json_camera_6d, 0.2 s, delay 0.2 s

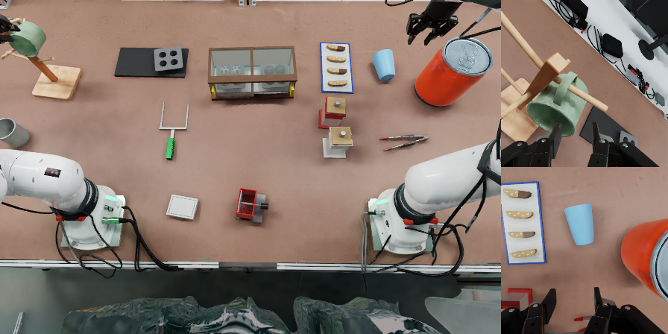R 548 -411 961, 0 36 93, 100 7 -3, 50. L -745 -418 920, 17 -37 91, 75 -55 -37, 40. Camera 1034, -1 -36 -93
{"right": {"position": [0.548, -0.411, 0.961], "rotation": [0.079, -0.931, 0.357, 0.997, 0.073, -0.031], "gripper": 0.050}, "left": {"position": [-0.745, -0.418, 0.920], "rotation": [-0.634, -0.751, -0.185, 0.754, -0.546, -0.365], "gripper": 0.040}}

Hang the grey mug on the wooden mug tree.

{"right": {"position": [0.548, -0.411, 0.961], "rotation": [0.079, -0.931, 0.357, 0.997, 0.073, -0.031], "gripper": 0.050}, "left": {"position": [-0.770, -0.354, 0.907], "rotation": [-0.772, -0.634, -0.051, 0.618, -0.729, -0.294], "gripper": 0.045}}
